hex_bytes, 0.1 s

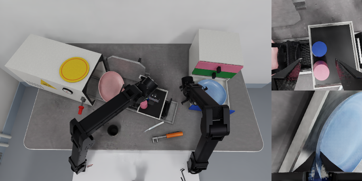R 384 949 387, 54 83 15, 76 -56 33, 4. L 47 798 349, 20 88 43, 91 0 -42, 58. Camera 982, 0 91 42, 100 0 0

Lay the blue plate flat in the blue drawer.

8037F480B8107FF7FCFFF7FD80181D800800800581
